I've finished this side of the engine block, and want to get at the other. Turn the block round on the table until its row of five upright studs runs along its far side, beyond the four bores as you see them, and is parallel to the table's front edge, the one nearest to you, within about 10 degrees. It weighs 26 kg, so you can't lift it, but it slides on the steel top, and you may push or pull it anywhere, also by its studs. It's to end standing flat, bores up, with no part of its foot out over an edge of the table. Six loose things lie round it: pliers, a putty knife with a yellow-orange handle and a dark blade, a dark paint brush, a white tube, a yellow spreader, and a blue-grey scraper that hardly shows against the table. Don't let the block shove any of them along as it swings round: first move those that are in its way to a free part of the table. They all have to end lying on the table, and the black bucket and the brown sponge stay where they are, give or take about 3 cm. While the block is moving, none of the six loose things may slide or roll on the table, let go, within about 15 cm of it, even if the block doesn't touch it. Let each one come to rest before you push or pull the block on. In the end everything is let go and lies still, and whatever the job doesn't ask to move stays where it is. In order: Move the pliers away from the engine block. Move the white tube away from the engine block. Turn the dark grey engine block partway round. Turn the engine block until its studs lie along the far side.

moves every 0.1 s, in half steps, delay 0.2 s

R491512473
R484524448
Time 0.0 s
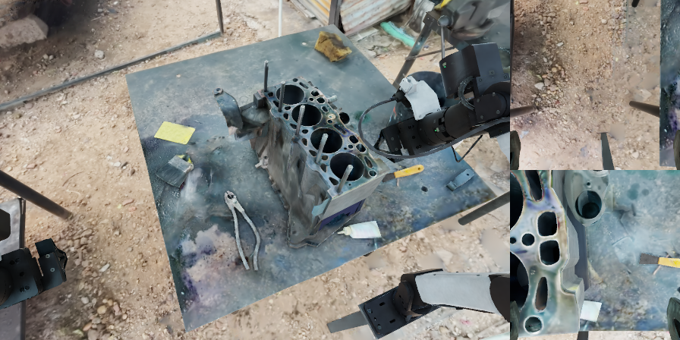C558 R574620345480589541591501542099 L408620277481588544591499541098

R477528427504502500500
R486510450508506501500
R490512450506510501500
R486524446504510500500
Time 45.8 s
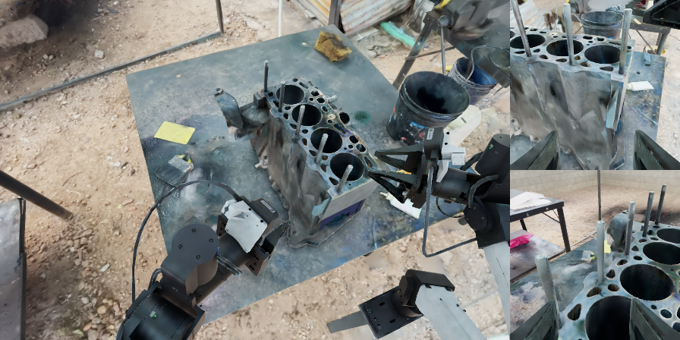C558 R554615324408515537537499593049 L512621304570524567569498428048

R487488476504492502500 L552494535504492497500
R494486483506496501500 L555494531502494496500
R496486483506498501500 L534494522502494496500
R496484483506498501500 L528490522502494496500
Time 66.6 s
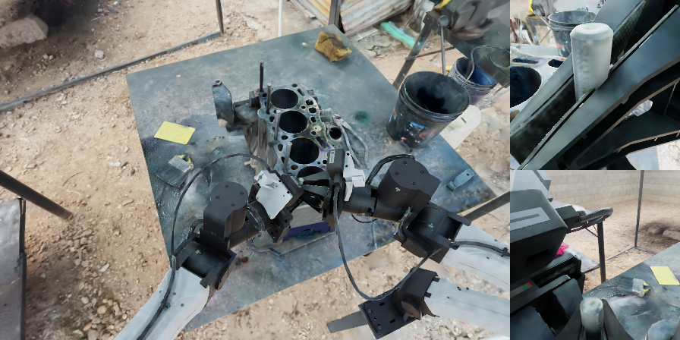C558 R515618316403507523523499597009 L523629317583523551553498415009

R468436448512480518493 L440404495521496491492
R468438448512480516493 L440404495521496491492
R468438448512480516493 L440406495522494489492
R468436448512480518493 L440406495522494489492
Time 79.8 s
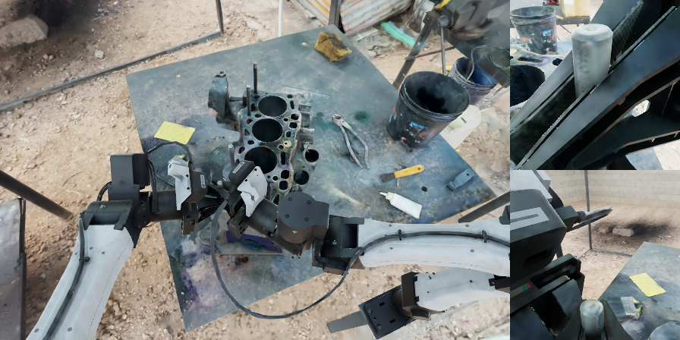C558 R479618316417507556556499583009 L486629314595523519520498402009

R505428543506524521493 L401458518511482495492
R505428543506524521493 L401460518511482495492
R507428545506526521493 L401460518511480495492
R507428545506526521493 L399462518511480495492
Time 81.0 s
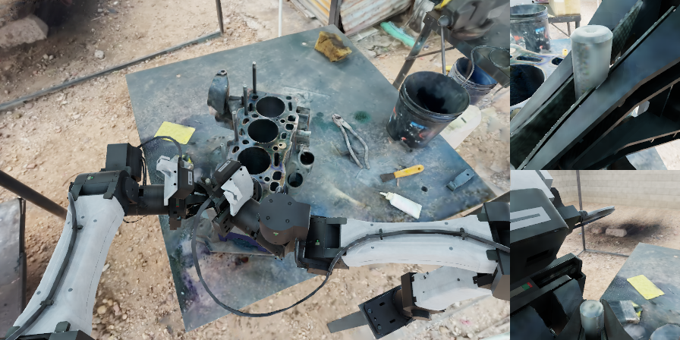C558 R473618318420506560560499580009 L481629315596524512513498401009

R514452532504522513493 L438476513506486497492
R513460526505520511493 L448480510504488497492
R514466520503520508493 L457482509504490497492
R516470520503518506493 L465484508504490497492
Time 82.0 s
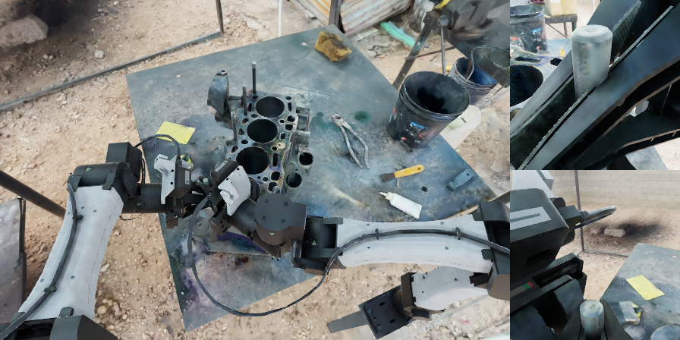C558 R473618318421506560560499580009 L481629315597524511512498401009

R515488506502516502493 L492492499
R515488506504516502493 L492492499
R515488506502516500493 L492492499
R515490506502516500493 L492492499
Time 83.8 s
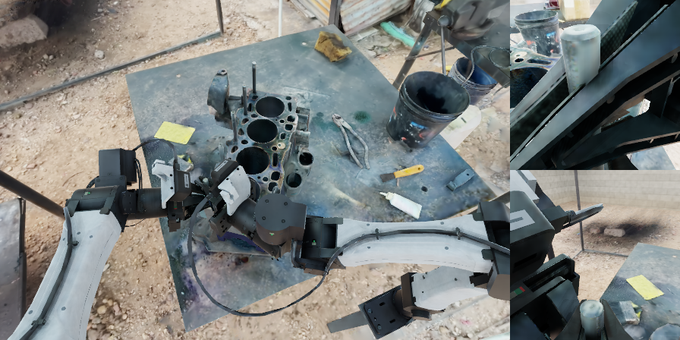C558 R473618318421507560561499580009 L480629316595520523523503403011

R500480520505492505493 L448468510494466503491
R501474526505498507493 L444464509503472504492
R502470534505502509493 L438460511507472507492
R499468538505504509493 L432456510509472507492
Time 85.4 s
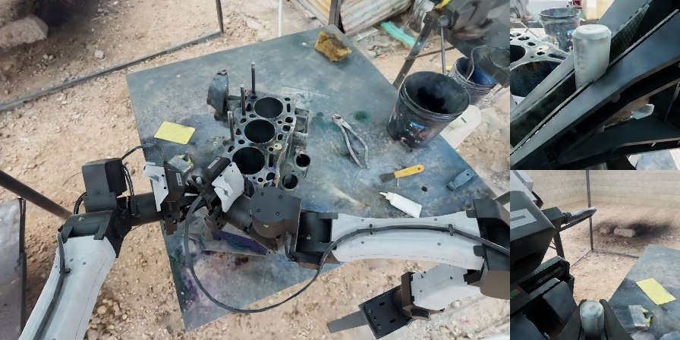C558 R469618318417507555555499583009 L476629316593521530531498405009

R503460571506526513493 L404446510514480502492
R505460571504528513493 L404446510514480500492
R505460573505530511493 L404446510514480500492
R507460575505530511493 L402446510514480500492
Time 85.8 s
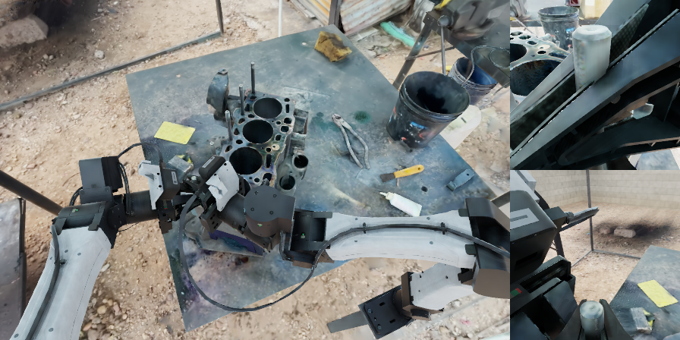C558 R467618319417506555555499583009 L474629317593522529530498405009

R509458576504532513493 L402446510514480500492
R511460576504532513493 L404446510514480500492
R513460578504532513493 L404446510514480498492
R512460580504534513493 L404446510514480498492
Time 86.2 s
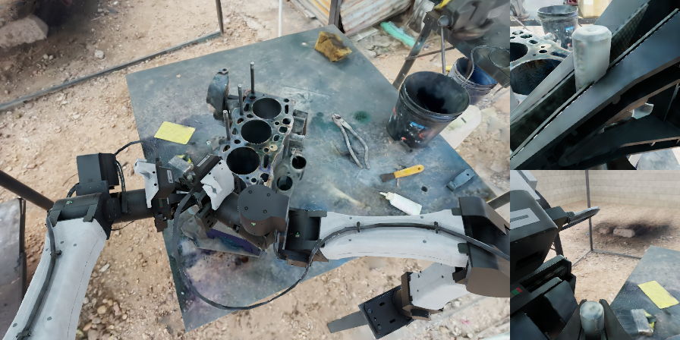C558 R465618319417507556556499583009 L473629317593522528529498404009

R512460580504534513493 L402446510514480498492
R514460582504536513493 L402448510514480498492
R516460583504536513493 L402448510514480498492
R516460585504536513493 L402448510515480496492
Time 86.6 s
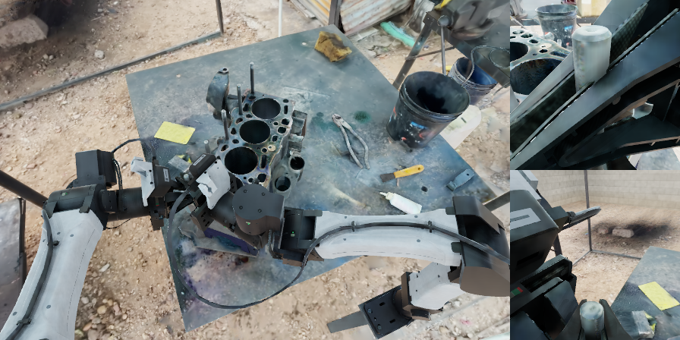C558 R463618320418507557557499582009 L471629318594522526527498404009

R518460585504538513493 L402448510515480496492
R520460587505538511493 L402448510515480496492
R519460589504538513493 L400448510515478496492
R521460589504538513493 L400448510515478496492
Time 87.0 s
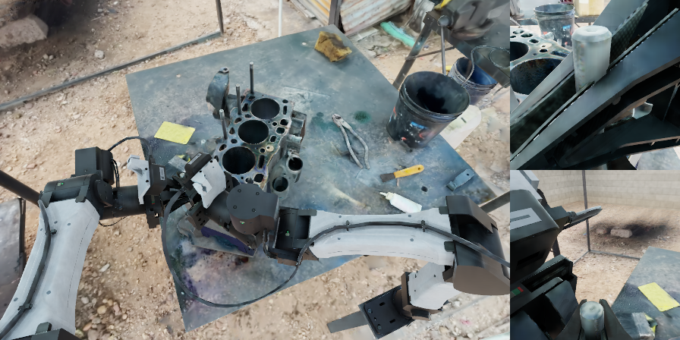C558 R461618321419507558558499582009 L469629318594523524526498403009

R523460589504540513493 L400450510515478496492
R521468573505534509493 L420458508513482496492
R521474557505530507493 L439466507509486495492
R520478547503528504493 L451472506507488495492
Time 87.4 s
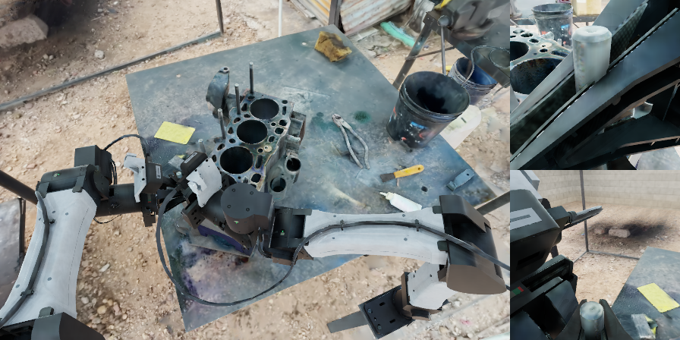C558 R460618321419507559559499581009 L468629319595523523524498403009

R521482541503526504493 L459474505506488497492
R520484535503524504493 L467478504504490497492
R519488528504524502493 L471480503502490496492
R519490525504522502493 L477484503502492496492
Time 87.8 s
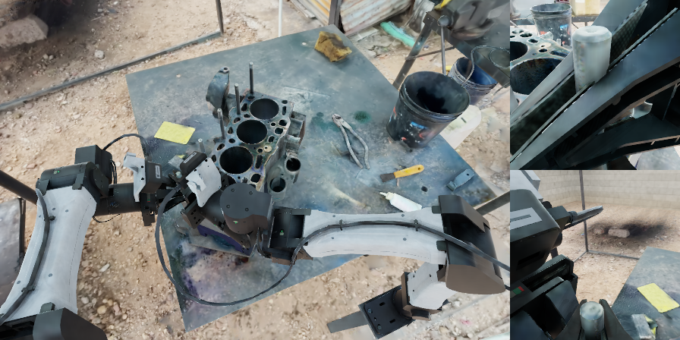C558 R460618321419507559559499581009 L468629319595523523524498403009

R521490525504522500493 L482486502500494496492
R519494523504522500493 L488488501500494496492
R520494517504520500493 L492490501
R520496515504520500493 L494492499499496496492
R520496515504520500493 L494492499
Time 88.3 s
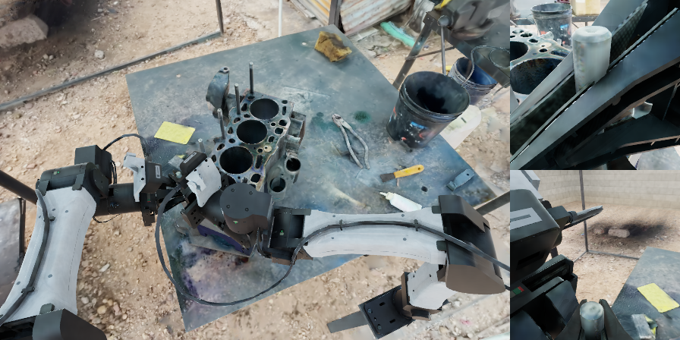C558 R460618321419507559559499581009 L468629319595523523524498403009

R520496517502520500493 L494492501
R520496517502520500493 L494492501
R520496515504520500493 L494492501
R520496515504520500493 L494492501
R520496517502520500493 L494492501
R520496517502520500493 L494492501
R520496515504520500493 L494492501
R520496517504520500493 L494492501
R520496517502520500493 L494492501
R520496517504520500493 L494492501
R520496517504520500493 L494492501
R520496515502520500493 L494492501
R512494518504514500493 L486490502500488496492
R504494517504508500493 L477488505500478496492
R502492516504500500493 L475488505498470498492
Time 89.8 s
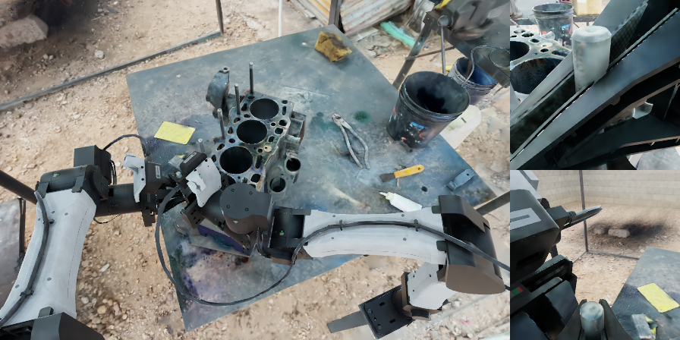C558 R460618321419507559559499581009 L468629319594523525526498403009

R500494514504494500493 L473490507498464500492
R499490522 L457482509500466502492
R499486528504498502493 L438474511499468506492
R500482534505500505493 L434472512503472508492
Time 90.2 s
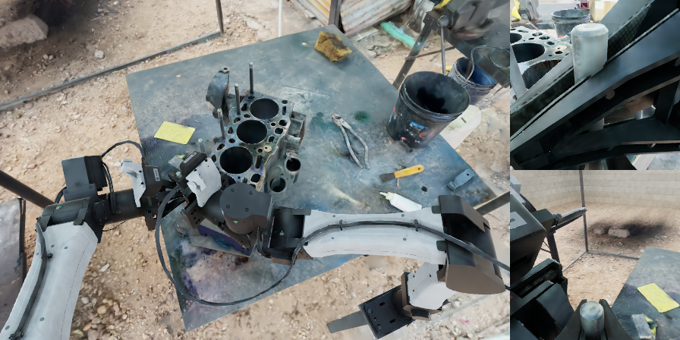C558 R460618321419507559559499581009 L467629319592519536536499407009

R499478544505502507493 L428468511505470511492
R498478546505502507493 L420466512507470511492
R496476550505504507493 L412462513507468511492
R495476556505506507493 L408462515509470511492
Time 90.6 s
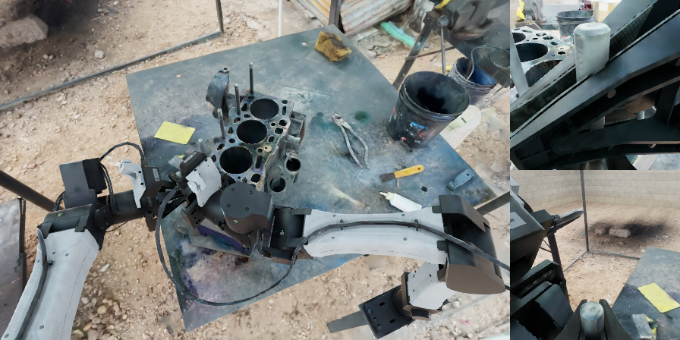C558 R460618321419507558558499581009 L467629319591519536537498407009

R493476560505508507493 L402460514509470511492
R490474563505510509493 L397458516509470511492
R490474567505514509493 L393458515511472511492
R491474569505516509493 L391458515511472509492
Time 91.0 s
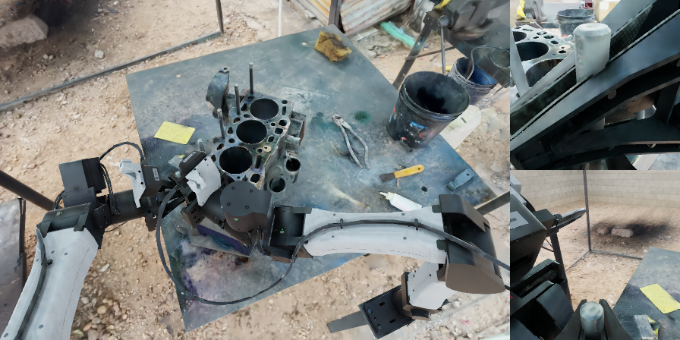C558 R459618321418507557557499582009 L467629319591520536537498407009

R493474572505518509493 L389456515511472509492
R495472574507520509493 L392456513511474507492
R496474578507520509493 L390456513511474507492
R500474581507522509493 L392456513511474505492
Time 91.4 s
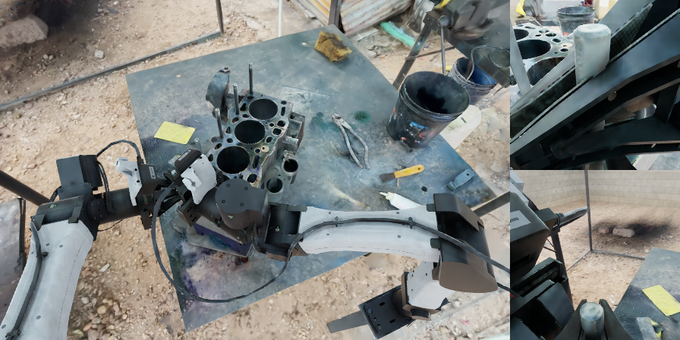C558 R457618322418507556556499583009 L464629320591521535536498407009

R502474581505524509493 L392456511513476506492
R504474585505526509493 L392456511511476505492
R504472585505526509493 L392456511514476504492
R506474585505526509493 L394456509514476504492
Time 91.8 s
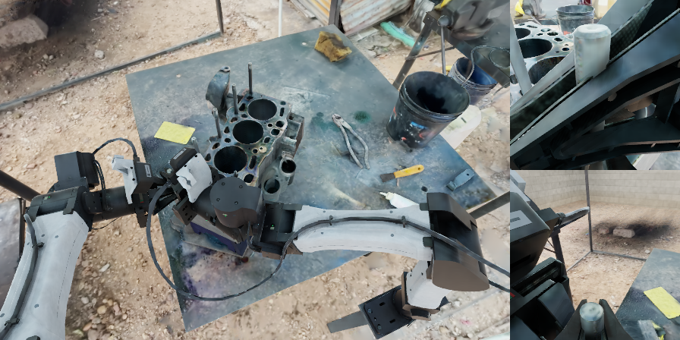C558 R455618323418507556556499583009 L462629321592521534535498406009

R508474586505528509493 L396456509512478503492
R509474588507528509493 L394454509514478502492
R511474590505530509493 L394456507514478502492
R513474590505530509493 L396454507514478500492
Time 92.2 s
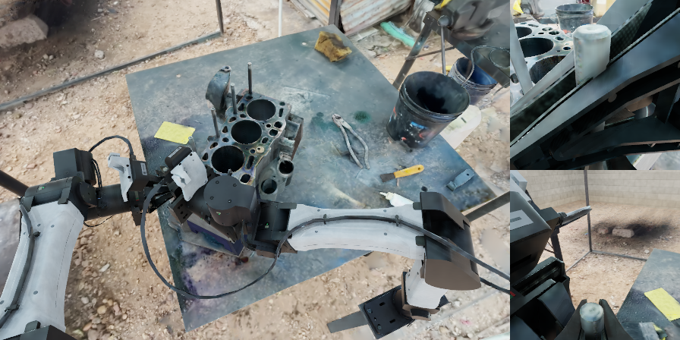C558 R453618324418507557557499582009 L460629322592522533534498406009

R513474592505530509493 L394454507514478500492
R515474594505532509493 L396454507514476500492
R517474595505532509493 L394454507514476498492
R518474597505534509493 L395454505512476497492
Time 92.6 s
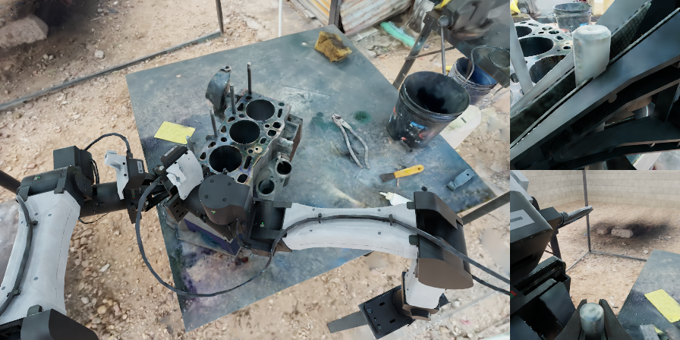C558 R451618324419507558558499582009 L459629322592522531533498405009

R518474599505534509493 L394454507514478498492
R520476599505534509493 L395454505515478496492
R522476601505536509493 L395454505515476496492
R524476602505536509493 L395454505515476496492
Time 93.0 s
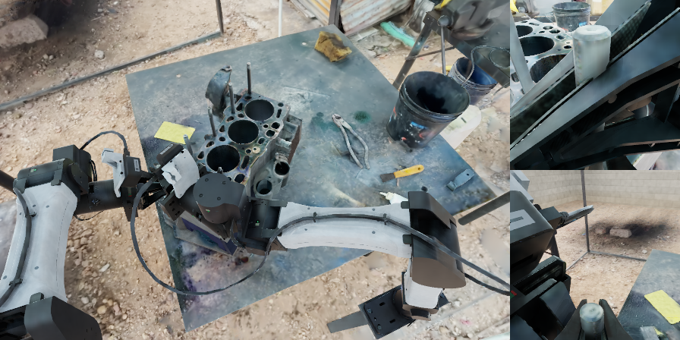C558 R450618325419507559559499581009 L457629323593523530531498405009

R524476604505536509493 L395454505515476494492
R522480583505532507493 L417462506513480496492
R522484567505528505493 L435468504509482495492
R521488555503526504493 L447472504507484495492
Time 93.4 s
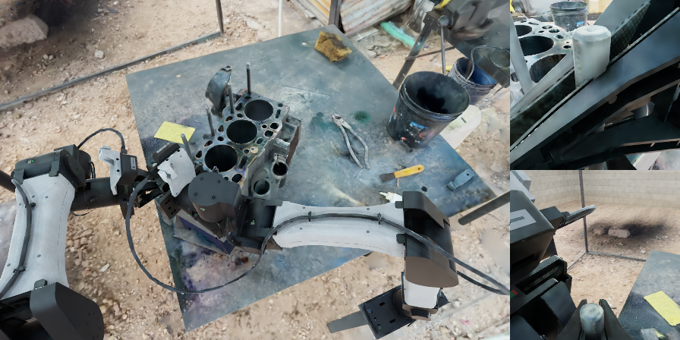C558 R448618326420507559559499580009 L456629324593523528529498404009

R520490547504524502493 L457476503505486495492
R519492541504524502493 L464480502505488495492
R520492535504522502493 L469482502503490494492
R518494530504522500493 L476484501503492494492
R519496526504520500493 L480486502501492494492
R519496523504520500493 L486488500500494496492
R520498521504520499493 L490490501500494496492
R520498519504520499493 L494492501499496496492
R520498519504520499493 L494492499499496496492
R520498519504520499493 L492492501499496496492
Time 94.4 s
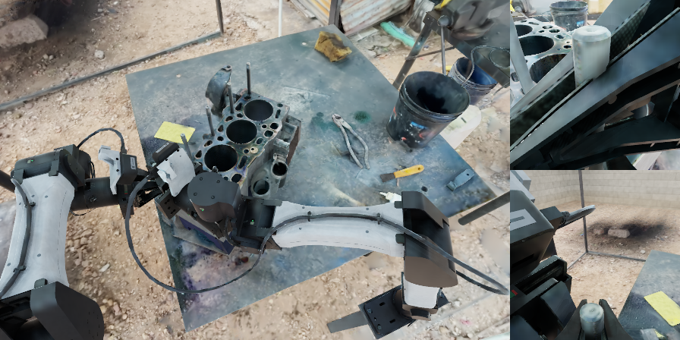C558 R448618326420507559559499580009 L456629324593523528529498404009

R520498519504520499493 L492492501499496496492
R520498519504520499493 L492492501499496496492
R520498519504518499493 L492492501499496496492
R520498519504518499493 L492492501499496496492
R520498519504520499493 L492492501499496496492
R520498519504518499493 L492492501499496496492
R520498519504518499493 L492492501499496496492
R520498519504520499493 L492492501499496496492
R520498519504520499493 L492492501499496496492
R520498519504518499493 L492492501499496496492
R520498519504518499493 L492492501499496496492
R511500509502508500538 L496496500500498498537
R502500500500500500538 L498500500500500500537
R500504500498498500524 L505500495492500497523
R500506500 L523506491486504496500
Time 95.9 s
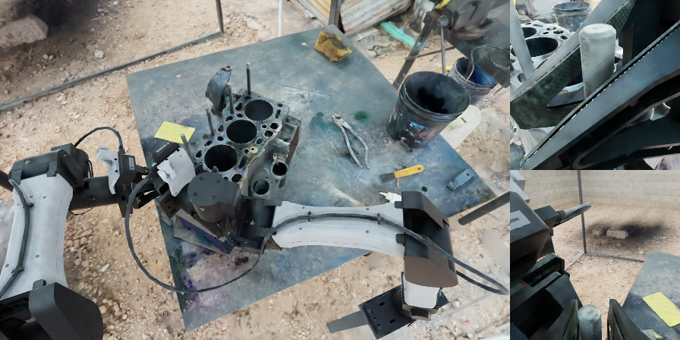C558 R449617326420506560560499580044 L452628325592523532532506405044

R526502485498504500500 L528512489480504496500
R550498468498508498500 L528512487480504496500
R548498472500508498500 L528512487477504493500
R561490481500514500500 L528516487475504493500
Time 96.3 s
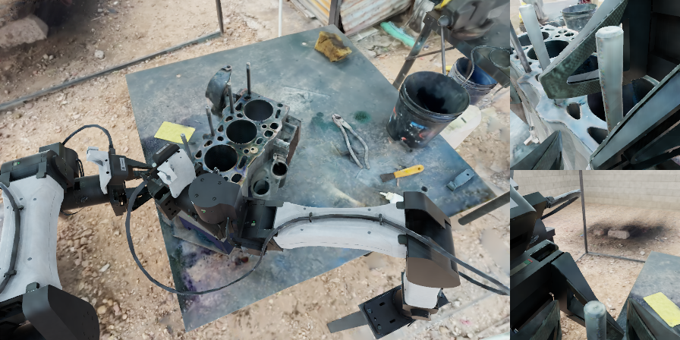C558 R450618322419507558558498581045 L451627326591523534532510406045

R575496493500522498500 L524518489477504493500
R582502522500516500500 L504510486483494492500
R580500552500510500500 L480500485489484491500
R572504571500504500500 L468486482493478489500
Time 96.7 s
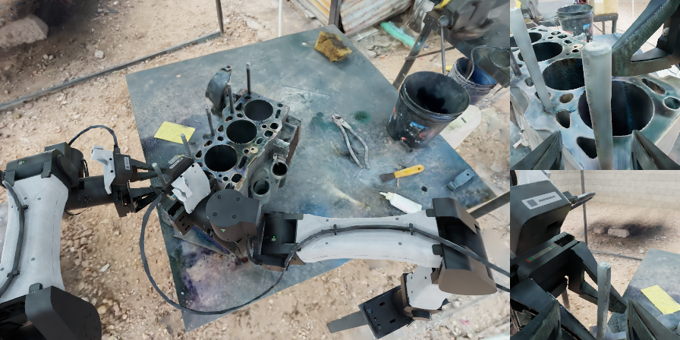C558 R459615316420507559559497580045 L454628324592522531531503405045

R564508584498500500500 L464472478492474485500
R557512581498496500500 L468472478490472483500
R553512579498492500500 L475476477483472478500
R538510555498492500500 L483486478473480477500
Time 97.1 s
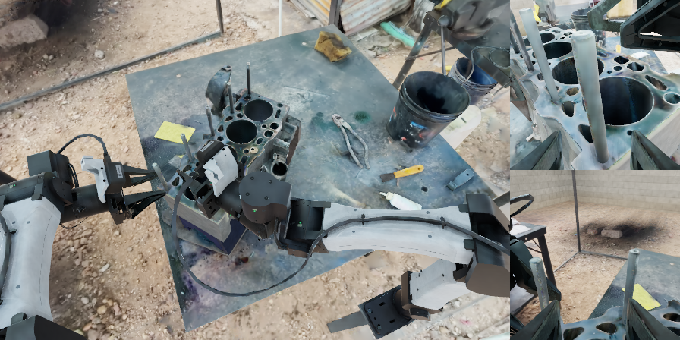C558 R470614328421507561561497579045 L449626322588518544542513410045

R538510553498492502500 L488494480469478474500
R541510559498490502500 L489500489480474481500
R553512577498492500500 L492500483474468479500
R541512557498494500500 L489504489468472480500
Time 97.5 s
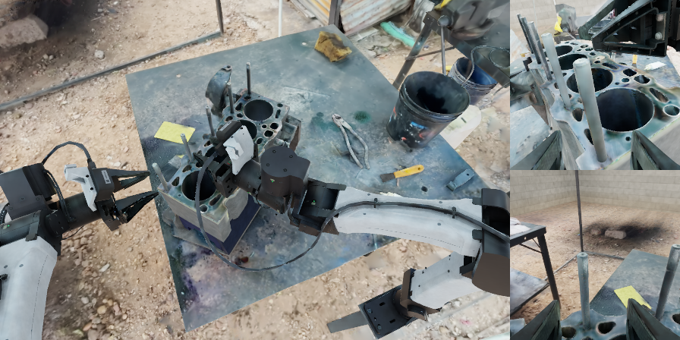C558 R476615338418507557557497582045 L449622319584512552551514415045

R538510551498492500500 L486510496470468480500
R544512556498490500500 L484512502480464485500
R556512573498492500500 L486506498484458486500
R542512553498492500500 L485504504485466488500
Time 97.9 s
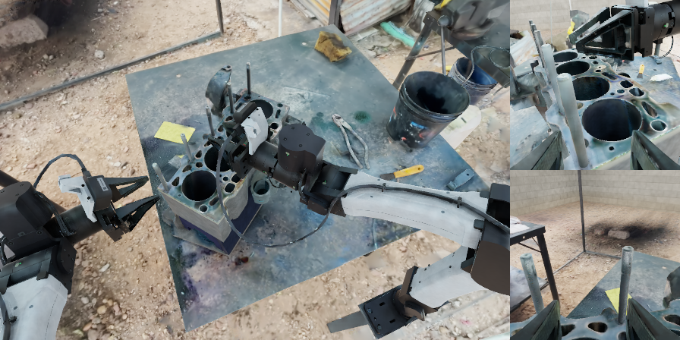C558 R482615348416507554554497584045 L450620315579509561560507420045

R538512549498490500500 L485504508485464488500
R541512557498490500500 L489508511489462491500
R551512575496492500500 L493504507493458493500
R535512559496494500500 L489500511497464496500
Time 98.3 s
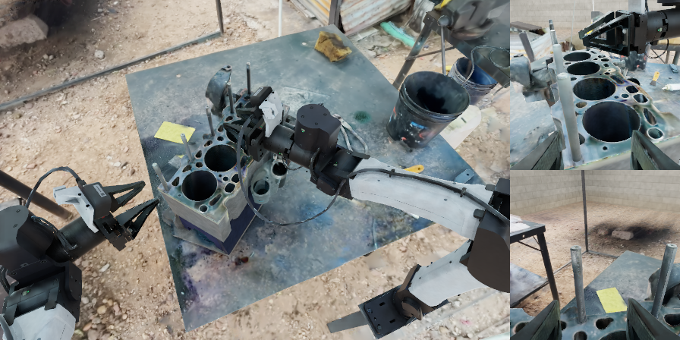C558 R489615357414507551551497586045 L450618312571508570571501429045

R529514560496490501500 L484502514497462494500
R532516566496490500500 L486506518497460494500
R546516584496492500500 L490504515497456494500
R532514564496494500500 L484502518499462496500
